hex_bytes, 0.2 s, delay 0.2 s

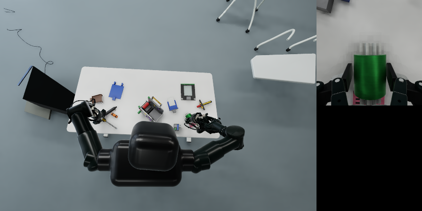R 268 1259 313, -17 94 30, 87 0 50, 56. L -431 1267 294, 12 99 -8, 54 0 84, 20. Camera 1283, 1 95 31, 100 -1 0

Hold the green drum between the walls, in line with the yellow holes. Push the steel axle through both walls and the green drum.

81B8047FA7FB80A7FEEBD800800800800800800FFF
